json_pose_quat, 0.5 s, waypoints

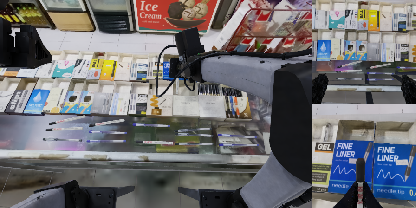R 457 -76 73, 60 9 -79, 2 -100 -9, 8. L 270 273 330, 49 0 -87, 0 -100 0, 94. Camera 57 7 558, 45 1 -89, 2 -100 0
{"right": {"position": [0.457, -0.076, 0.073], "rotation": [0.047, -0.947, 0.003, -0.319], "gripper": 0.008}, "left": {"position": [0.270, 0.273, 0.330], "rotation": [0.001, 0.968, 0.003, 0.250], "gripper": 0.094}}

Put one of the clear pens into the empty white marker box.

{"right": {"position": [0.422, -0.080, 0.050], "rotation": [0.052, -0.971, 0.011, -0.235], "gripper": 0.003}}
